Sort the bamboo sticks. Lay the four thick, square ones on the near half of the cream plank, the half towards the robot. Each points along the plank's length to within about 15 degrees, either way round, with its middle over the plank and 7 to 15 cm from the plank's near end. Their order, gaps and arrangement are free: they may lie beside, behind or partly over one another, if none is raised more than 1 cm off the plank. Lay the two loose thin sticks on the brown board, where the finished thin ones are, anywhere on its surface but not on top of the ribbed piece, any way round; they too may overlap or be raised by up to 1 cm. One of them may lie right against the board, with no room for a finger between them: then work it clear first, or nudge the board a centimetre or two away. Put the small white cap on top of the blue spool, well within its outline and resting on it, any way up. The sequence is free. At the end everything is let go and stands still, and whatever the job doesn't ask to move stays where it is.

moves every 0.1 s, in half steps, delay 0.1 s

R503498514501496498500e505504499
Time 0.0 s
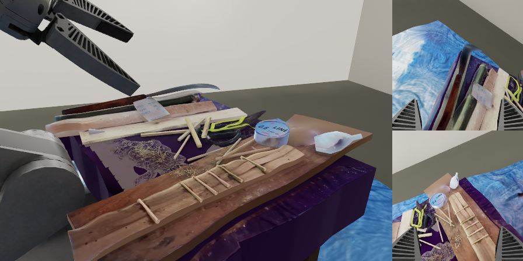C524 R474524359569560539520537409119e342495317 L397527476565564541573463443119e283490390

R514490555504486493500e523514493
R522480611506472487500e547526484
R526472658507458481500e573538476
R515470691504446474500e596542472
R495478705497436470500e613540468
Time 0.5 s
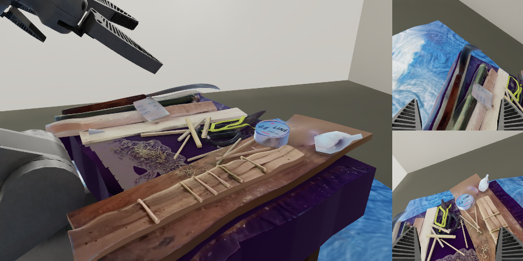C524 R476520385563552558544538418119e352500314 L397527476565564541573463443119e283490390

R472496701489430468500e629534464
R457526675478428466500e640524461
R449562635468428464500e644510458
R457596584461434465500e640496458
R475618529455442466500e631484457
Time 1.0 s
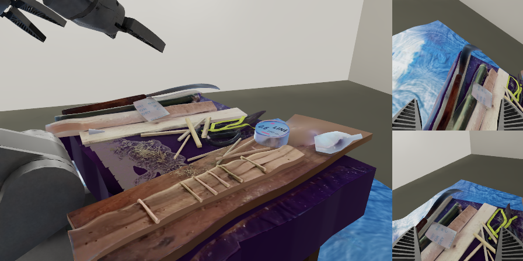C524 R462529429531552580590511458119e381505305 L397527476565564541573463443119e283490390

R500626484454450468500e615474460
R522614455457460471500e596470465
R530590446464472478500e574474474
R529550459478486487500e544482485
R519518481491496495500e520492494
